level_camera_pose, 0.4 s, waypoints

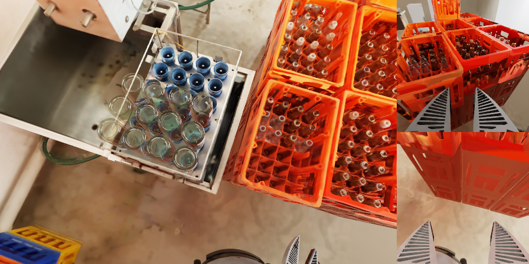R 426 1034 -311, 1 87 49, 100 1 -4, 119. L 311 726 -175, 52 57 63, 77 0 -64, 48. Base. Camera 1639, -1 97 24, 100 1 0
R606758172501587549600501496119 L578682206552557563577500436048 B500500500

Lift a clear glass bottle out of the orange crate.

R611739195477563574597522511119 L578681206552557563577500436050
